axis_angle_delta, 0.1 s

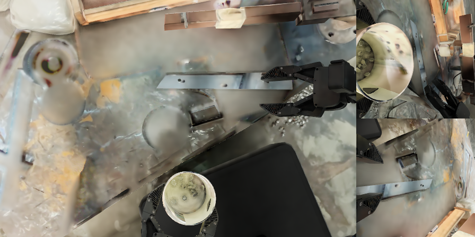R 277 -105 56, 31 71 -63, 91 -41 0, 53. L 139 120 71, 68 -56 -48, -63 -78 1, 94. Camera 208 134 861, 9 -6 -99, -34 -94 2

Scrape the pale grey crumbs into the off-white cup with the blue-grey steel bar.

right position: 0.0 -0.1 0.0; rotation: -0.41 0.54 -0.74 0.1; gripper: 5.4
left position: 6.2 2.1 0.6; rotation: 0.21 -0.27 0.94 0.9; gripper: 5.2
